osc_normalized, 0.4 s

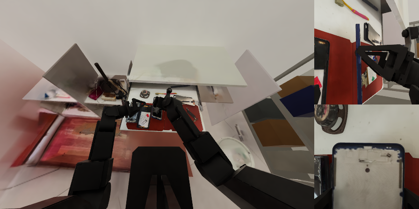R 516 12 66, 41 45 -79, -8 -85 -52, 76. L 467 120 129, 46 -78 -42, -5 -49 87, 99. Base. Camera 217 23 593, 50 0 -87, 0 -100 0

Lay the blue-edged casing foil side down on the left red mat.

[0.042, -0.013, 0.146, 0.472, -0.047, 0.022, 0.28, 0.035, -0.138, -0.020, -0.218, 0.034, -0.015, -0.98, 0.000, 0.000, 0.000]
